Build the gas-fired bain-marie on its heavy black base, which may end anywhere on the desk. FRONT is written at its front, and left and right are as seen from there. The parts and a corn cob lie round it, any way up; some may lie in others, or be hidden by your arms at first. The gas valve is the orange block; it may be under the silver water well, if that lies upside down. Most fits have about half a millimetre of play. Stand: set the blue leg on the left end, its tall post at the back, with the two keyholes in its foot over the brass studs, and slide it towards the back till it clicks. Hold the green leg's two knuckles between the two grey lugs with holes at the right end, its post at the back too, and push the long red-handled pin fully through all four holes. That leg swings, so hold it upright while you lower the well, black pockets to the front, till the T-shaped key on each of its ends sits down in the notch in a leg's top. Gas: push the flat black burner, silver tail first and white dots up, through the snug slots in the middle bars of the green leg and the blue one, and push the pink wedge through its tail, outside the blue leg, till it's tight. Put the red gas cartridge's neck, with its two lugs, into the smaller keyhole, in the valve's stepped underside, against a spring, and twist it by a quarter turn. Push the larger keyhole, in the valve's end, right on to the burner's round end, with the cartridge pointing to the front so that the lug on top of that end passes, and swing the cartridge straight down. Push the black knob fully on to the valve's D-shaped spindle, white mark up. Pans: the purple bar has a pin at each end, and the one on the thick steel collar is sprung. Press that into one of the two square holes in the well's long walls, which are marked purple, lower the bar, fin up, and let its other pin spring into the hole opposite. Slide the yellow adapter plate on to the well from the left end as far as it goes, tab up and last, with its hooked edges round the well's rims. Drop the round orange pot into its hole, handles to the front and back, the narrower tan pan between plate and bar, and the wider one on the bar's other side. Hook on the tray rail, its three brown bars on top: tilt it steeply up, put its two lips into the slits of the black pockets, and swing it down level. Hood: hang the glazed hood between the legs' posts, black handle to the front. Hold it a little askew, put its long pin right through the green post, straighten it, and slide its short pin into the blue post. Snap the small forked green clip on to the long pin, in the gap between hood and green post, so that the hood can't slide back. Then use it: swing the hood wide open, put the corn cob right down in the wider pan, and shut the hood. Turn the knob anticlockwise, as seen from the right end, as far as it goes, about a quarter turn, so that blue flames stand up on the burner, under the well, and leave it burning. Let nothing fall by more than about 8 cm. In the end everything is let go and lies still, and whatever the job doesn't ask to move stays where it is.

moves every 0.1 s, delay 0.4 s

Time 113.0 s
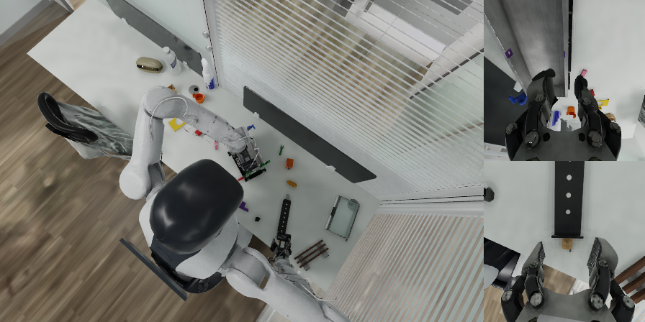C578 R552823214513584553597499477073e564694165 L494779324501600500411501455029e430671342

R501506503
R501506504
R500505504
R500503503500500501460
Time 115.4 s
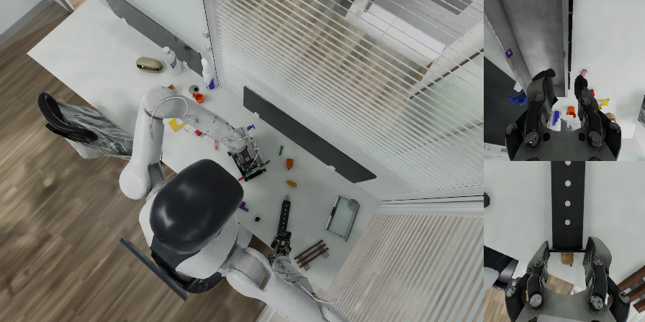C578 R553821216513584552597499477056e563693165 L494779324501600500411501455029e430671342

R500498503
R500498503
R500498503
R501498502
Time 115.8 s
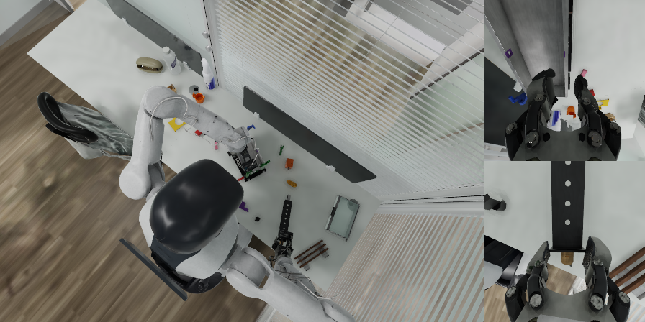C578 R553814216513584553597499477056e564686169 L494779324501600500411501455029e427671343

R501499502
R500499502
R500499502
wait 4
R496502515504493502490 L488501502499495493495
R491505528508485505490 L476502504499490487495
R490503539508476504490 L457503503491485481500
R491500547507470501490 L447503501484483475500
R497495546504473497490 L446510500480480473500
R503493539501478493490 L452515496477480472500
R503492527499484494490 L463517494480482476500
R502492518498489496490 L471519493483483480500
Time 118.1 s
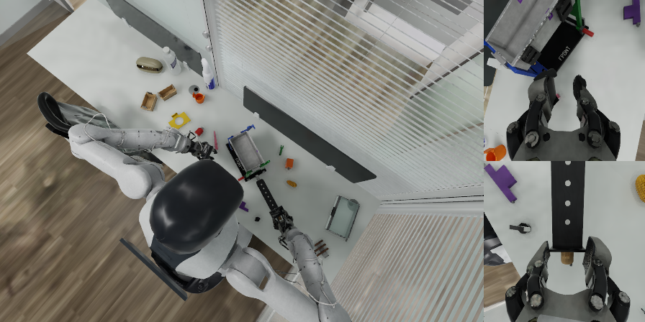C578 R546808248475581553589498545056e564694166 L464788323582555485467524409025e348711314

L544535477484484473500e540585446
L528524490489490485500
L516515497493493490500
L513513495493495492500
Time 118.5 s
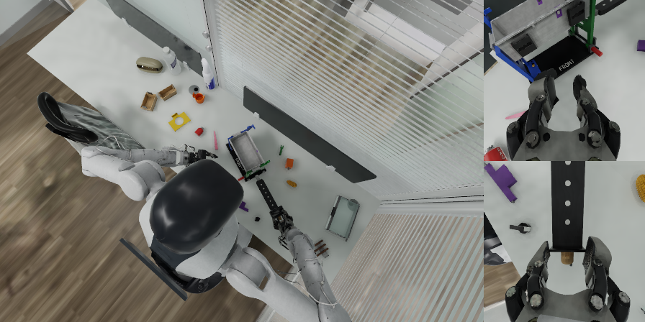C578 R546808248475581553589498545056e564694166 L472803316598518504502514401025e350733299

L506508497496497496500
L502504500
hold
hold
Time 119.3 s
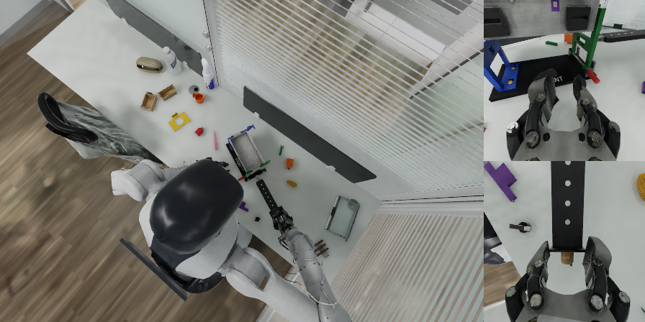C578 R546809248475581552589498545056e564694166 L482811313599500515515498401025e364755285

R500501503
R500501506
R500501506
R500501506
R500502506501500500490
R500501506
R499501505
R498501506
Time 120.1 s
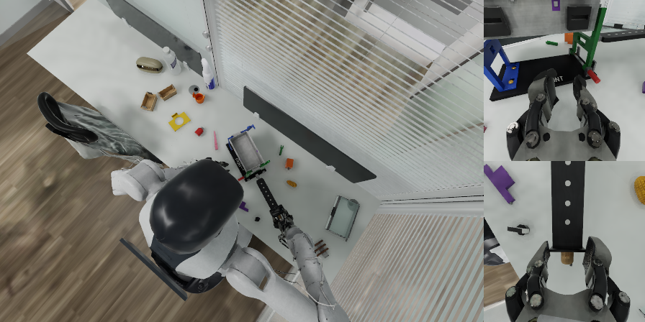C578 R547809250476582552589498545056e564697165 L482811313599500515515498401025e364755285

R497501505
R497500505
R496500505
R496500505
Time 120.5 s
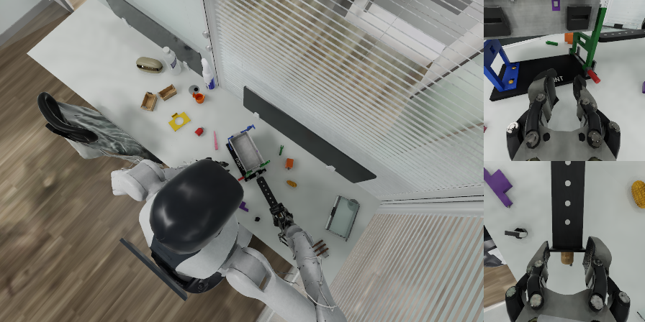C578 R547809253476581553589497545056e563701163 L482811313599500515515498401025e364755285

R495500505
R496500506
R496500505
R496500506
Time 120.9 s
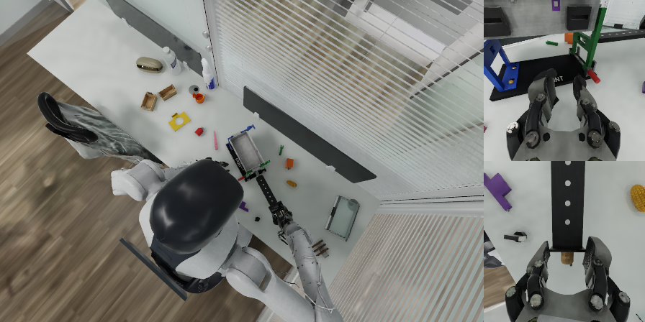C578 R546809255476581553589497545056e562705161 L482811313599500515515498401025e364755285

R496499506
R496499506
R497499506
R496499507
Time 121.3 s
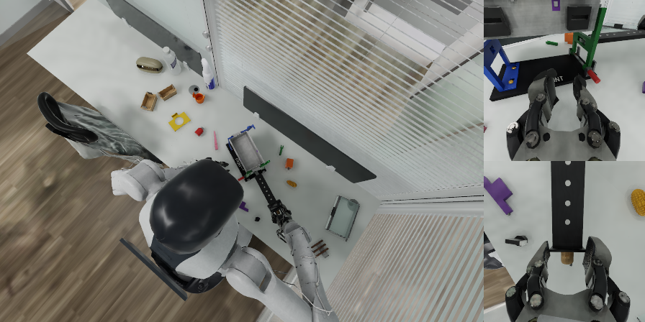C578 R545810256476581553589497545056e560710159 L482811313599500515515498401025e364755285

R497499507
R498499504
R499499502
hold
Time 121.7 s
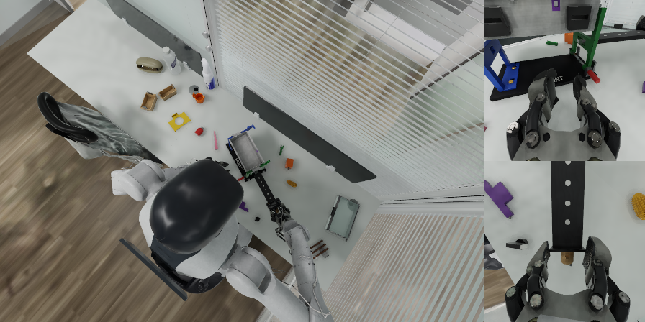C578 R543810258476582553589498545056e558716157 L482811313599500515515498401025e364755285

hold
R498499500
R496499499
R497499500
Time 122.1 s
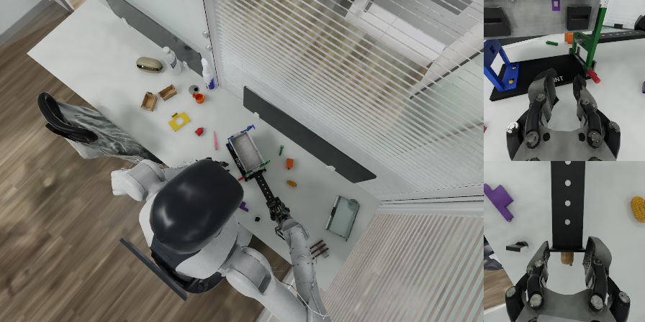C578 R543809259476581553589497545056e557718157 L482811313599500515515498401025e364755285

R498499500
hold
hold
hold
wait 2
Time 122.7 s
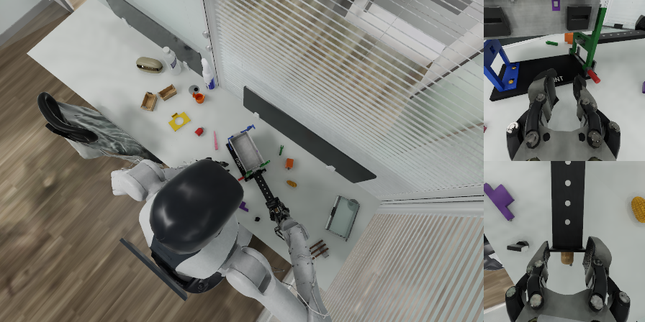C578 R543809259476582553589497545056e558717157 L482811313599500515515498401025e364755285

hold
hold
R499499501
hold
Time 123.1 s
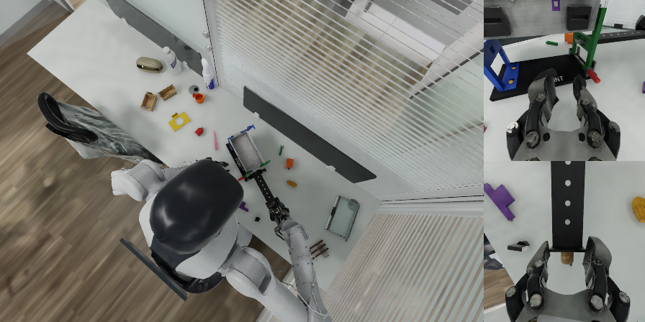C578 R542809259476581553589497545056e557718157 L482811313599500515515498401025e364755285

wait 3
R499500503
R498500505
R498500504
R498500503
R498501504
R498501503
R498501504
R498501504
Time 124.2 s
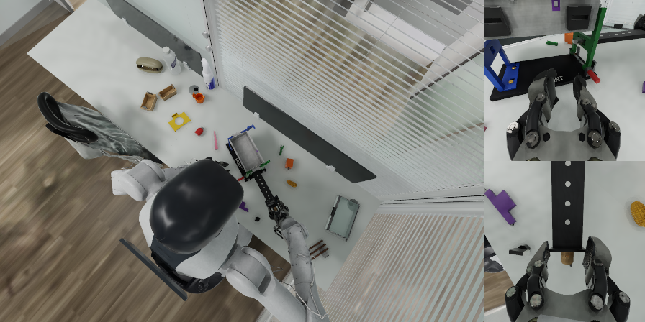C578 R541809261475581554589498545056e556721156 L482811313599500515515498401025e364755285

R498501503
hold
hold
R500502498
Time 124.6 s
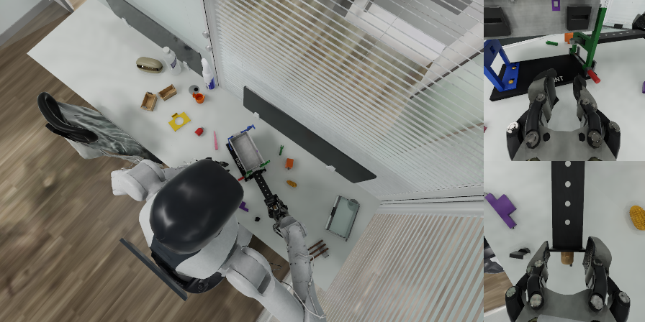C578 R540809263475581554590498544056e555725156 L482811313599500515515498401025e364755285

R500502498
R500501498
R500501498
R500502498
R500502499
R500501498
R500501498
R500502498
R500502498
R500502498
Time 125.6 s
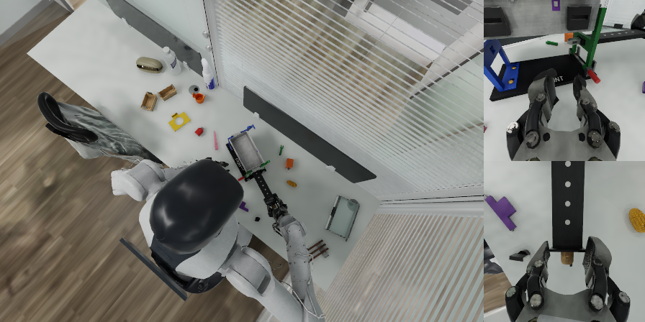C578 R540808264476581554589497545056e554727156 L482811313599500515515498401025e364755285

R500502498
R500502498
R500502498
R500501499
hold
R500501498
R500501498
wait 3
R497502506500499500490
R494503513501498500490
R491501519
R489499522
R488497524
R488497524
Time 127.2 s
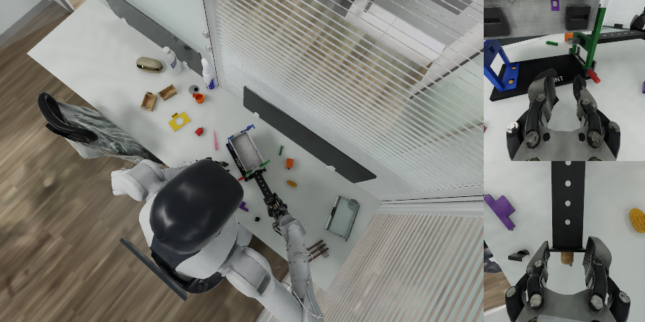C578 R540810265476581553589497546056e553730158 L482811313599500515515498401025e364755285

R488497524
R488497524
R488497523
R488497523
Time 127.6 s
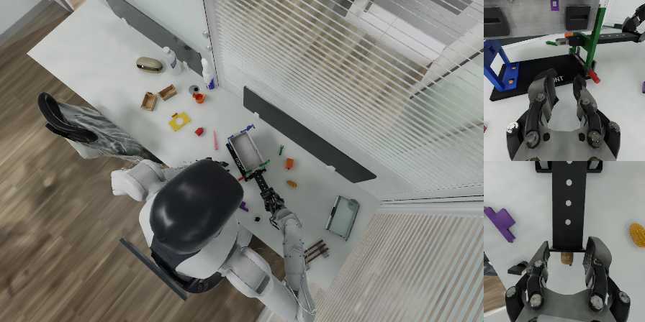C578 R535810273475581553589497546056e550741162 L482811313599500515515498401025e364755285

R488497524
R486494527503500502490
R484493528503500502490
R484494527503500502490e490520522
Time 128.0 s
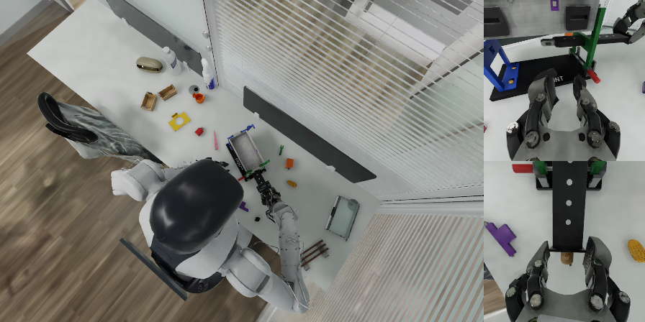C578 R532811280476582552588497547057e548750169 L482811313599500515515498401025e364755285

R485494526503500502490e490518520
R486494523503500502490
R488494520
R490494514
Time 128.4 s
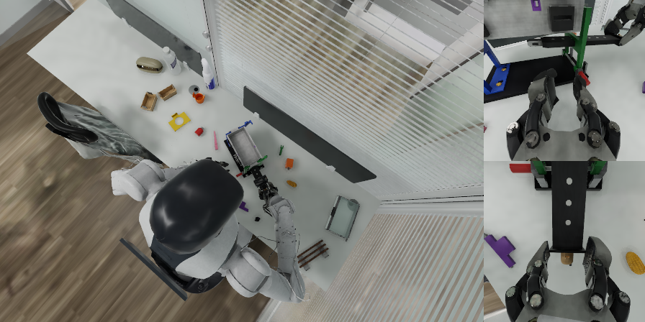C578 R528811288476582552589496546057e546756175 L482811313599500515515498401025e364755285

R491494512
R491494512
R491494513
R491494513
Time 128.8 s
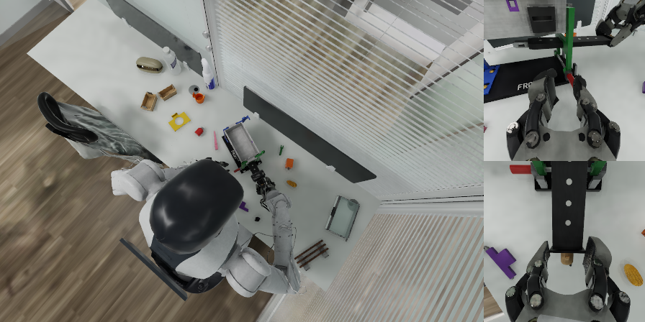C578 R525811293476582552589496546056e543760181 L482811313599500515515498401025e364755285

R491495513
R491495513
R492494511
R493494508
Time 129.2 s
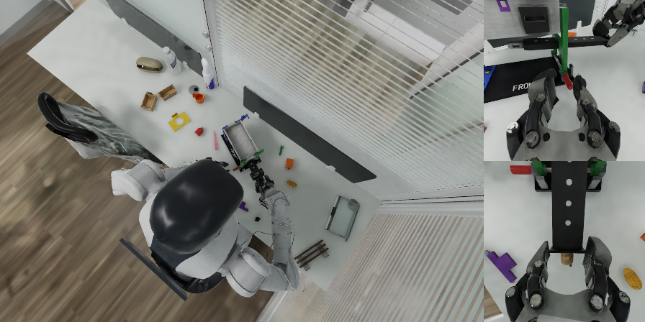C578 R524811295476582552589496546056e543762183 L482811313599500515515498401025e364755285

R494495506
R494495506
R494495506
R494495506
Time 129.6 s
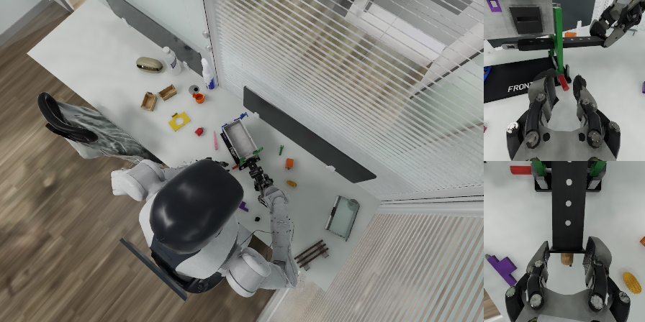C578 R523811297476582552589496546056e542763185 L482811313599500515515498401025e364755285

R494495506
R494495506
R494495506
R496494505500500500490
R497493503498499499490
R498493502498499499490
R499494500497498499490
R499495500
R498497502
R497498502
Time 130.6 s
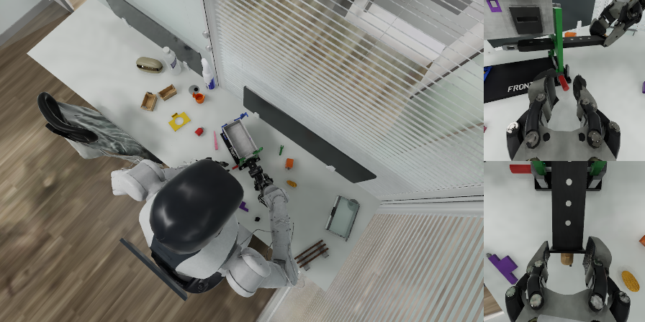C578 R523810297477584550588496547056e543763187 L482811313599500515515498401025e364755285

R497498501
R497498501
R497498501
R497498501
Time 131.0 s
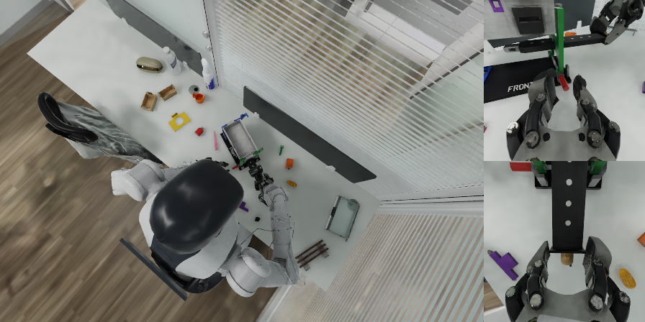C578 R524809297477585548588497548056e543763188 L482811313599500515515498401025e364755285

R497498501
R497499501
R497499501
R498499501
R498499501
R497499502 L498500502
R497500504 L497500504
R497500505501500500490 L497500506
R498500504 L497500505
R497500504 L497500505
R497500506 L497500505
R496500506e504498505 L497500507
R497500504e505497503 L497500505
R497500505 L497500505
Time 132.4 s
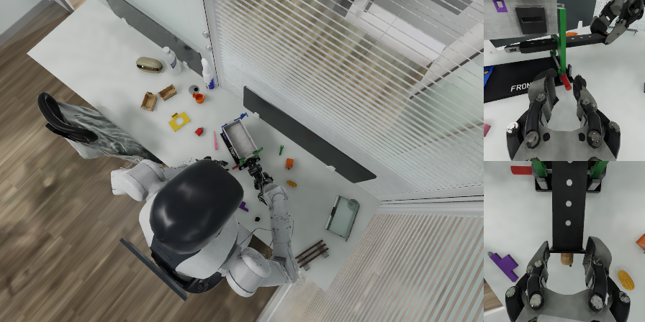C578 R523809299477585548588496548056e543763190 L481811314599500515515497401025e363755286

R497500506 L497500506
R496500507 L497500507
R497500505 L497500505
R497500505 L497500505
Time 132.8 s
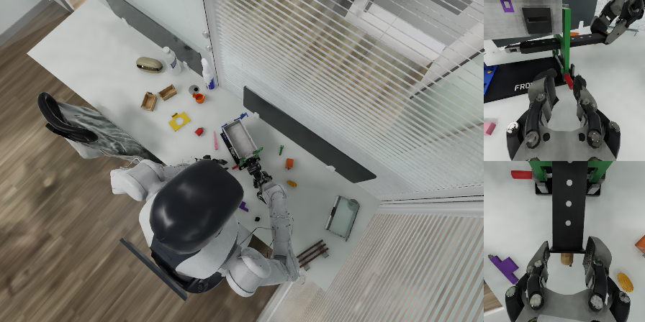C578 R522809300478585548588496548056e544763191 L480811316599500515515497401025e363755286

R497500506 L497500506
R497500506 L497500507
R498500504e505497503 L497500505
R497500505e505497504 L497500505
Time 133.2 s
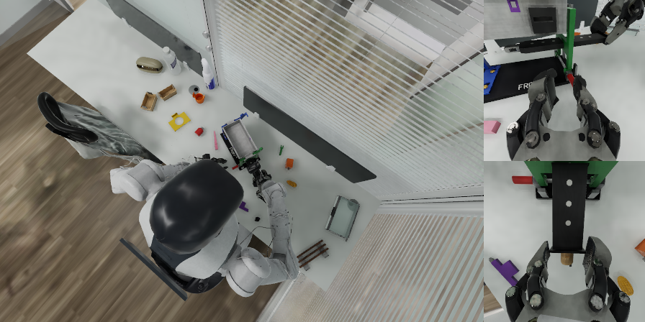C578 R521809302477585548588496548056e544763193 L479811318599500515515497401025e363754287

R497500506 L497500506
R496500507 L497500507
R497500505 L497500505
R497500505 L497500505
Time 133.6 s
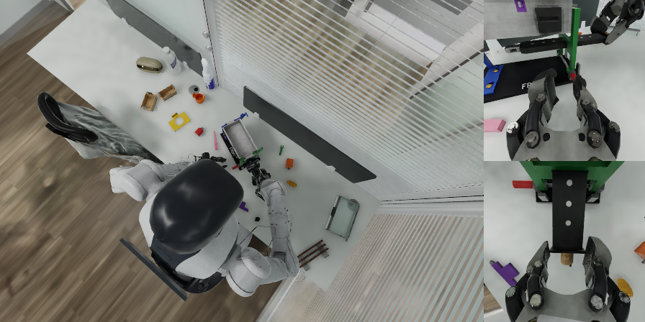C578 R520809304478585548588496548056e544763195 L478811319599500515515497401025e363754288

R497500506 L497500505
R496500507 L497500507
R497500505 L497500505
R497500504e504497504 L497500505
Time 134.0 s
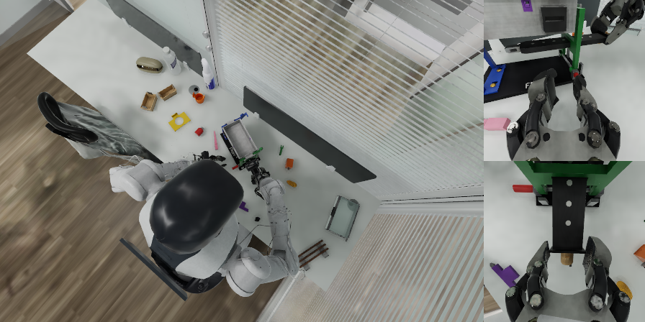C578 R519809305477585548588496548056e544764197 L477811321599500515515497401025e362754289

R497500505e505497505 L497500506
R497499506 L497500507
R500500500 L500500500
R500500500 L500500500
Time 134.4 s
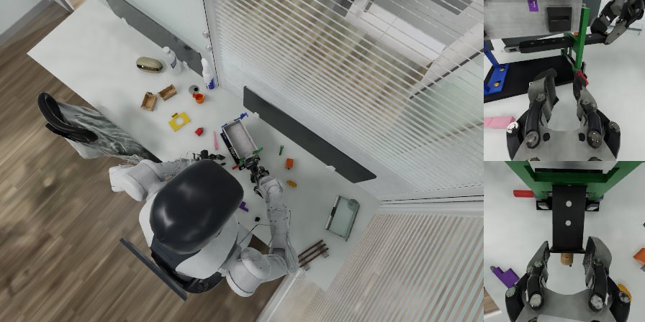C578 R518809307478585548588496548056e544764199 L476811323599500515515497401025e362753289

hold
hold
hold
hold
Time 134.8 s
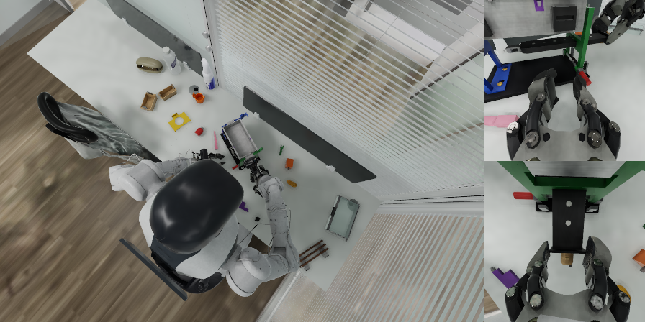C578 R518809308478585548588496548056e545763200 L476811324599500516516498401025e362753290

R500500503 L499500502
R500500504 L498500504
R501500504501500501490 L497500506
R500500505 L497500506
R499500506 L497500506
R499499507 L497499506
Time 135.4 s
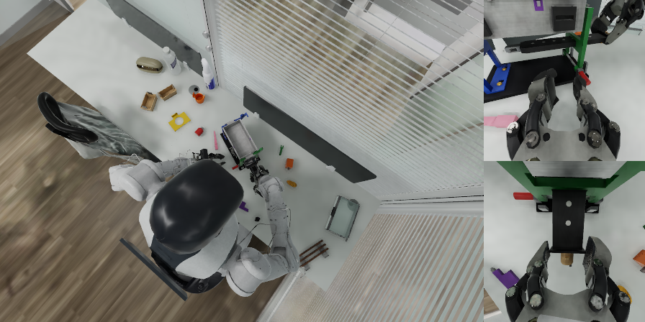C578 R518809308477585548588496548056e545763200 L476811325599500515515497401025e362753290

R500499504 L498500505
R500499504 L498500505
R499499506 L497500505
R499499506e503498506 L497499506
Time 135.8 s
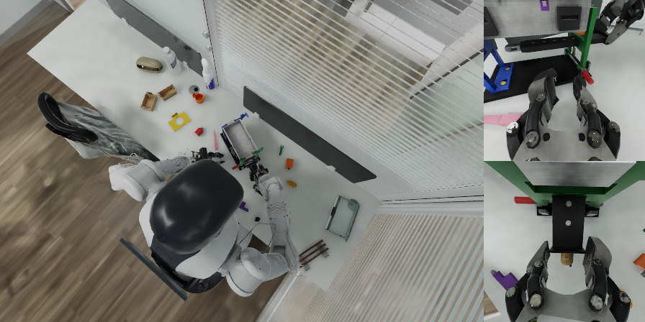C578 R517809310476584549587497548056e544764201 L475811326599500515515497401025e362753291

R500499504e505497504 L498500505
R500500504 L498500505
R500500506 L497500505
R499499507 L497500506
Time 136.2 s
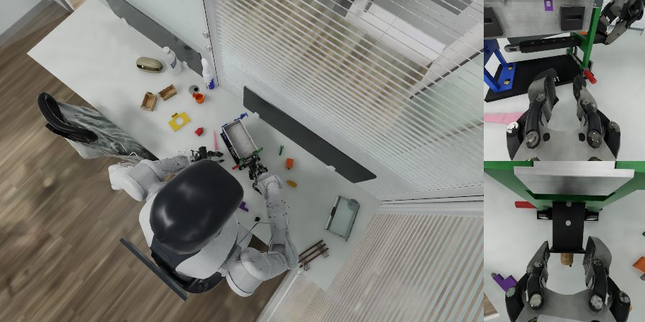C578 R516809312476584549587497548056e544764203 L474811328599500515515497401025e362753292

R500499505 L498500505
R500499504 L499500503
R500499505
R499499506
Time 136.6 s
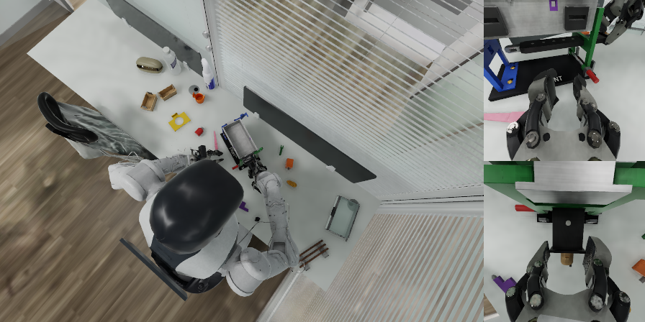C578 R515809314476584549587497549056e544763205 L473811329599500515515497401025e362753292

R500499505
R500499505
R500499506
R499499506e503497506
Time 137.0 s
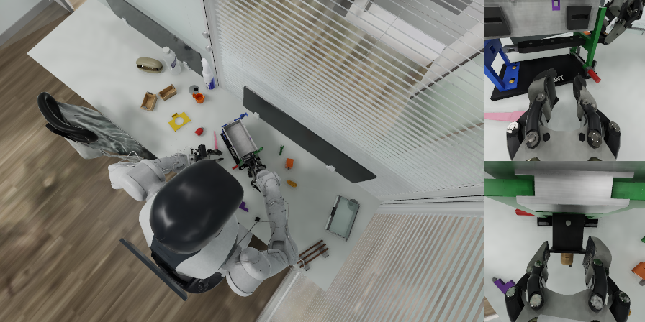C578 R514809315476584549587497548056e544764207 L473811330599500515515498401025e362752292

R500499504e504496504
R502499502
R502500501
R502500501
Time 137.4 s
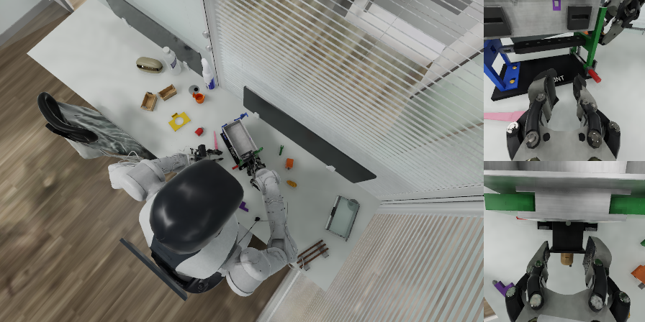C578 R513809317476584549588497548056e544764209 L473811330599500515515498401025e362752293

R502500501
R502500501
R502500501
R502499501
R502499501
hold
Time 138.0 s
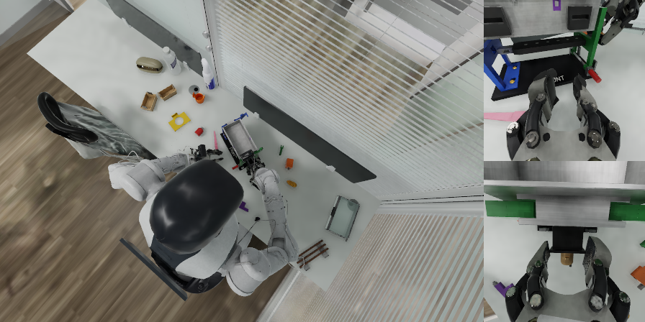C578 R513809317476584549587497549056e544763209 L473811330599500515515498401025e362752293

hold
hold
R501500501501501500490
R501500502502501500490
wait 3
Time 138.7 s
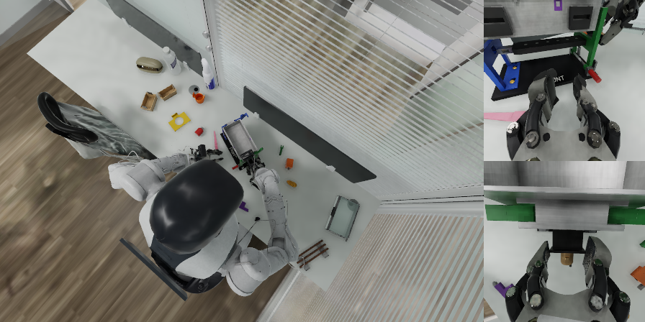C578 R513809318476584549588497548056e544763209 L473811330599500515515498401025e362752293

hold
hold
hold
R499500503
